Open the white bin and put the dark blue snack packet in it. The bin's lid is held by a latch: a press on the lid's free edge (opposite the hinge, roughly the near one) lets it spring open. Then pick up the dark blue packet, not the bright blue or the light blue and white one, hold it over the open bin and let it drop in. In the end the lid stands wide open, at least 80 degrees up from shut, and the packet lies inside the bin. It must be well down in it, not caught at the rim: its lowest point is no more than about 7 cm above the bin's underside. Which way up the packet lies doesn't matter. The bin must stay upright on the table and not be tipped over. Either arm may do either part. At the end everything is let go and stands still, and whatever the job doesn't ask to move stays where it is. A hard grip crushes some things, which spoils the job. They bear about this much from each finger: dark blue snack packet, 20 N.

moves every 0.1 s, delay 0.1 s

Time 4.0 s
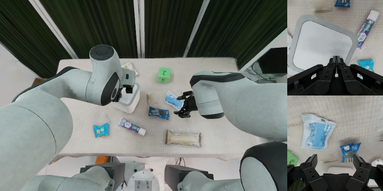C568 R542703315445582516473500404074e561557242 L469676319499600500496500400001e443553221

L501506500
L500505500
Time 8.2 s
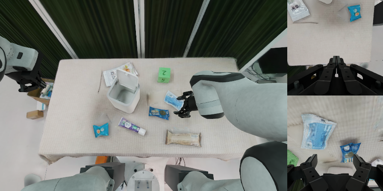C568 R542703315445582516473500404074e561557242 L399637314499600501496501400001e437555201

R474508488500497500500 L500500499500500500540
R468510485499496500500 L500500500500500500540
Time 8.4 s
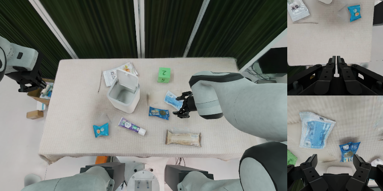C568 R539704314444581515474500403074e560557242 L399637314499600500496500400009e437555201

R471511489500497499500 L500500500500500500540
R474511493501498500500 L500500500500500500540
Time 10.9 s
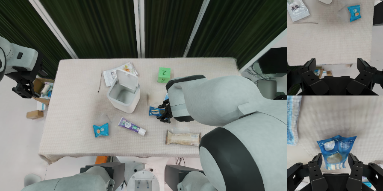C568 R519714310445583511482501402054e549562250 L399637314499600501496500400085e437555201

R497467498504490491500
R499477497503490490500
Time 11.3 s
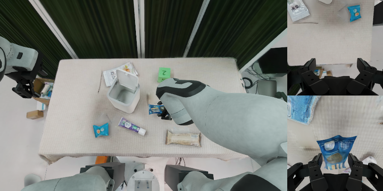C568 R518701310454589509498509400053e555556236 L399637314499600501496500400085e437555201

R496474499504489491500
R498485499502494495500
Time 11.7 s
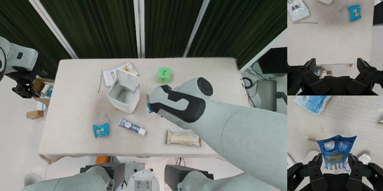C568 R517692310462592508510513401053e559554228 L399637314499600501496500400085e437555201

R501502501
hold
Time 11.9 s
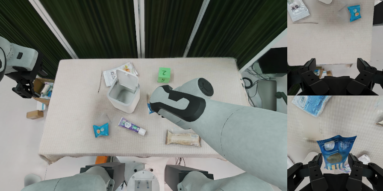C568 R517692310462592508510513401053e559554228 L399637314499600501496500400085e437555201

hold
hold
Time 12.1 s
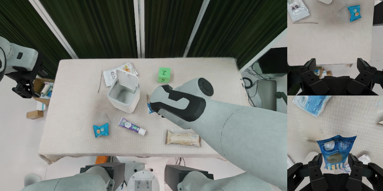C568 R517692310462592508510513401053e559554228 L399637314499600501496500400085e437555201

R496487501502494495500
R493474502505489490500
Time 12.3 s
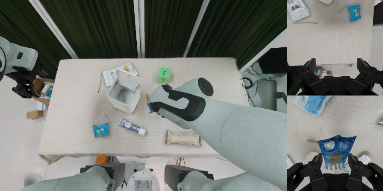C568 R517692310462592508512514402053e559554227 L399637314499600501496500400085e437555201

R489465502506488488500
R491468499505488489500
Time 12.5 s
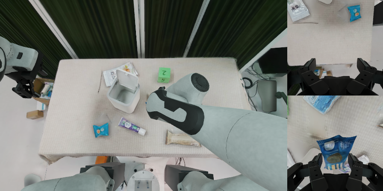C568 R515686311469595509522517404053e561553223 L399637314499600501496500400085e437555201

R491473501504488489500
R487471504505488489500
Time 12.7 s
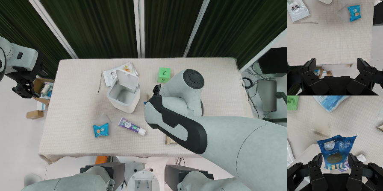C568 R513680311475596510533518407053e563553218 L399637314499600501496500400085e437555201

R484472504505488488500
R484475504505488488500
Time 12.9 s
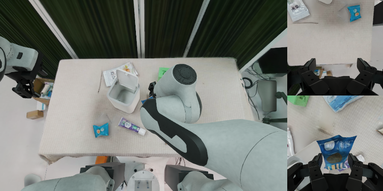C568 R509674312482598512543519412053e562553215 L399637314499600501496500400085e437555201

R481478505505488488500
R478479507506488489500
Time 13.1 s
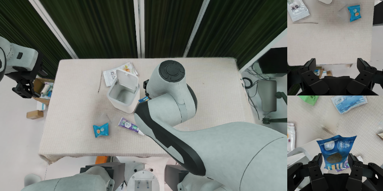C568 R505669313489598514553518417053e562553213 L399637314499600501496500400085e437555201

R475483508506488489500
R474487510505488489500
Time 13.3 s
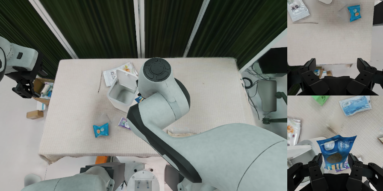C568 R500664314495598518563517424053e560553213 L399637314499600501496500400085e437555201

R473491511505488488500
R472492512506488488500
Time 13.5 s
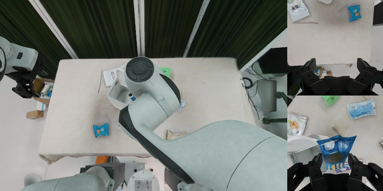C568 R494662316501598521571514431053e558553216 L399637314499600501496500400085e437555201

R472497512506488489500
R472501514506488489500
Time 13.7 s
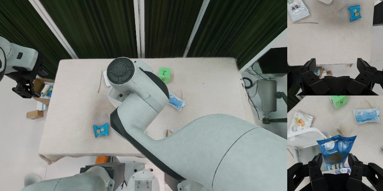C568 R488661318506596526579511439053e555553220 L399637314499600501496500400085e437555201

R473505515506488489500
R476506514505490491500
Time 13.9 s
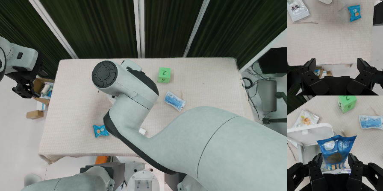C568 R483661320511595530585507447053e552554225 L399637314499600501496500400085e437555201

R484505509504494494500
R491507508502496496500
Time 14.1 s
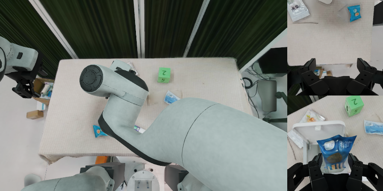C568 R478663323514593534588503454053e549555230 L399637314499600501496500400085e437555201

R492509505502498497500
R492510505501499498500
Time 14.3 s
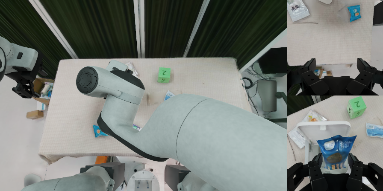C568 R476664324516592535590502456053e548556232 L399637314499600501496500400085e437555201

R493507505501499499500
R495504503501499499500
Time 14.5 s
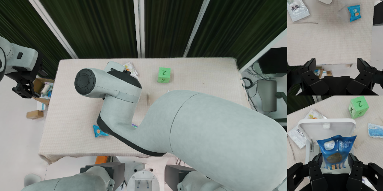C568 R475667325517592536590501457053e546557235 L399637314499600501496500400085e437555201

R496504503
R496506502501499499500
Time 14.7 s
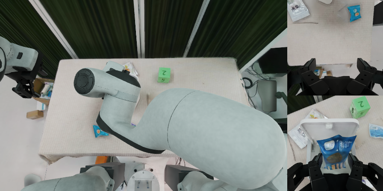C568 R474668326517592536590500457053e546557236 L399637314499600501496500400085e437555201

R495505503
R495504503502499499500
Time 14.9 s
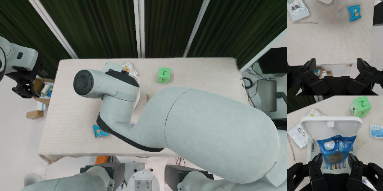C568 R473669326517591537591500458053e545558238 L399637314499600501496500400085e437555201

R497502502
hold
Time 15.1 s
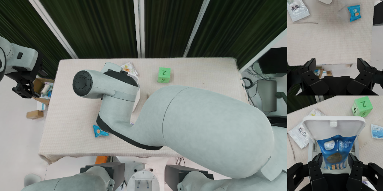C568 R472670326517591538591500459053e545558239 L399637314499600501496500400085e437555201

hold
hold
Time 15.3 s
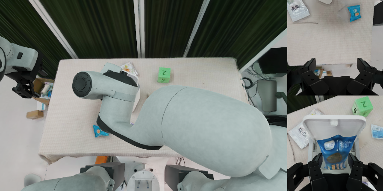C568 R472670327518591538591499459053e544558239 L399637314499600501496500400085e437555201

R500499500500500500518
R500499500500500500518
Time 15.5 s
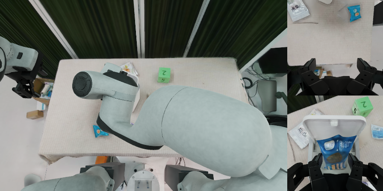C568 R472670327518591538591500459055e544558239 L399637314499600501496500400085e437555201

R500498500500500500516
R500498500500500500508
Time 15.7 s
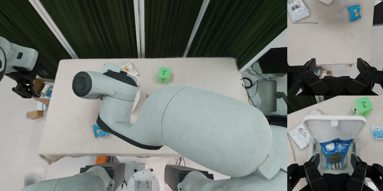C568 R472670327518591538591500459068e544558239 L399637314499600501496500400085e437555201

R499482497
R497467494
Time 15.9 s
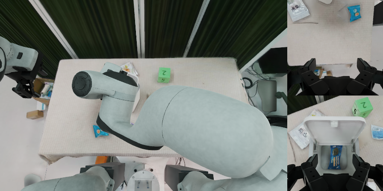C568 R472669327517591538591500459072e545558238 L399637314499600501496500400085e437555201

R496450491
R497448489
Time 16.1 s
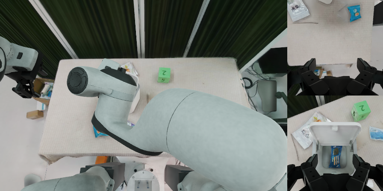C568 R471660326517591539591500459072e546557234 L399637314499600501496500400085e437555201

R498472494
R500494498
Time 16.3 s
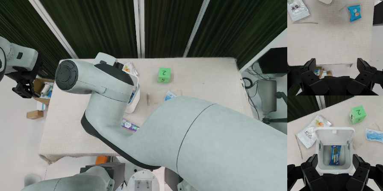C568 R471650324517591539591500459072e548555229 L399637314499600501496500400085e437555201

R500509501
R499504502
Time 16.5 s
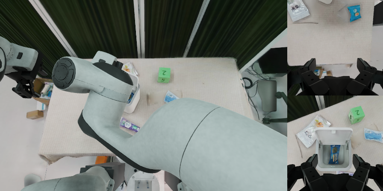C568 R471650323518591538591499459072e548555228 L399637314499600501496500400085e437555201

R499498501
hold
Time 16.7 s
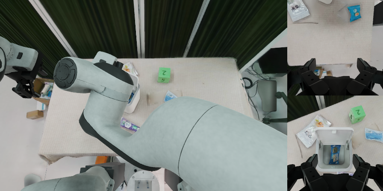C568 R471650324517591538591500459072e548555229 L399637314499600501496500400085e437555201

hold
hold
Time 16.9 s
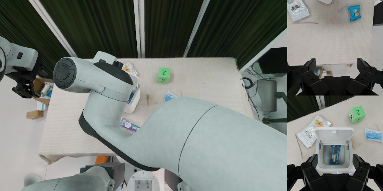C568 R471650323518591538591500459072e548555229 L399637314499600501496500400085e437555201

hold
hold
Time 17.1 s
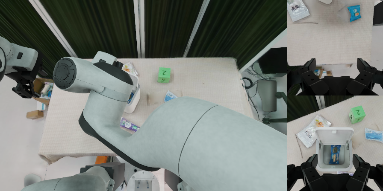C568 R471650323518591538591500459072e548555229 L399637314499600501496500400085e437555201

hold
hold
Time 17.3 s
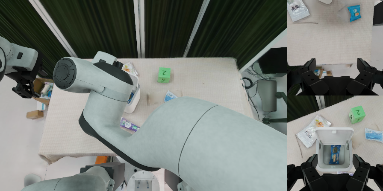C568 R471650323518591538591500459072e548555229 L399637314499600501496500400085e437555201

hold
hold
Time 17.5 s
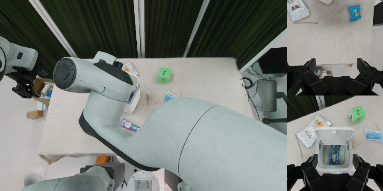C568 R471650323518591538591500459072e548555229 L399637314499600501496500400085e437555201

hold
hold
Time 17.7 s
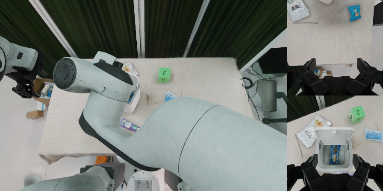C568 R471650323518591538591500459072e548555229 L399637314499600501496500400085e437555201

hold
hold
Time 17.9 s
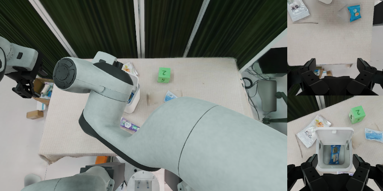C568 R471650323518591538591500459072e548555229 L399637314499600501496500400085e437555201

done
